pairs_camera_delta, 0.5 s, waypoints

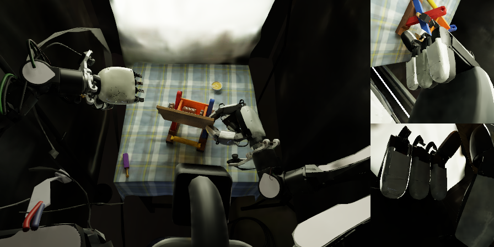R 73 -3 675, -95 -31 -2, -28 87 -40, 14, tips 45 92 66, 45 52 70, 24 75 6, 38 73 -9, 50 73 -26. L -187 -64 701, 1 59 81, 98 -17 11, 47, tips 36 -109 74, 38 -36 77, 23 -73 11, 38 -73 -4, 48 -73 -18. Camera 755, 1 -50 -86

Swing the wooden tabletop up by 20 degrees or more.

R: position x=+8 y=-22 z=+3 rotation rx=-19.2 ry=-5.0 rz=+3.3 grip=-2 thumb thumb_x=+0 thumb_y=-1 thumb_z=+0 index index_x=+0 index_y=+0 index_z=+0 | L: position x=+0 y=+0 z=+0 rotation rx=+0.0 ry=+0.0 rz=+0.1 grip=+7 thumb thumb_x=+0 thumb_y=+0 thumb_z=+0 index index_x=+0 index_y=-1 index_z=+0 middle middle_x=+0 middle_y=+0 middle_z=+0
